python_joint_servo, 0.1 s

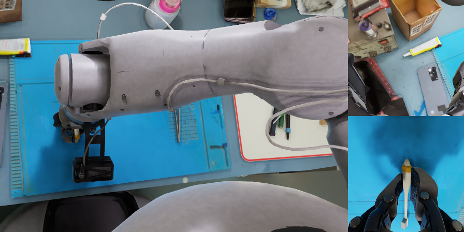R joints -168 116 126 -73 -71 -42 -14, 248 102 24, -18 0 -98, -2 100 0, 10. L joints 109 -79 -122 -134 51 -30 -61, 356 336 219, 78 -24 -58, -29 -96 -1, 121. Camera 141 191 852, 15 -33 -93, -6 -94 33
right.servo_j([-2.936, 2.018, 2.204, -1.267, -1.238, -0.731, -0.243])
right.gripper.move(0.010)
left.servo_j([1.898, -1.386, -2.123, -2.331, 0.891, -0.524, -1.060])
left.gripper.move(0.121)

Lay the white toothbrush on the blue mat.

right.servo_j([-2.959, 2.024, 2.192, -1.247, -1.247, -0.725, -0.247])
right.gripper.move(0.004)
